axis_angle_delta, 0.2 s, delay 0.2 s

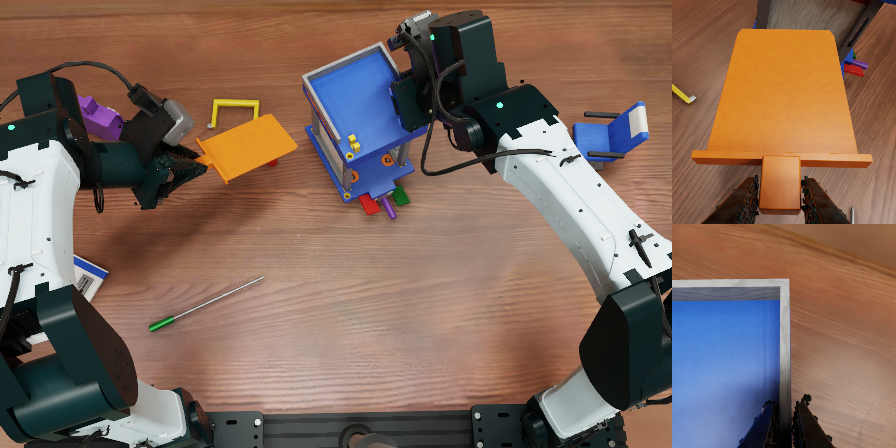R 458 -63 215, 64 30 -70, 43 -90 0, 5. L 352 226 196, 31 -69 -65, -82 -54 19, 18. Camera 18 46 899, 33 -1 -95, -3 -100 0

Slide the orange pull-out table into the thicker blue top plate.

right position: 0.0 0.0 0.0; rotation: -0.41 -0.22 -0.89 0.1; gripper: 0.1
left position: 0.1 -1.5 0.3; rotation: -0.31 -0.84 -0.44 16.1; gripper: 0.4
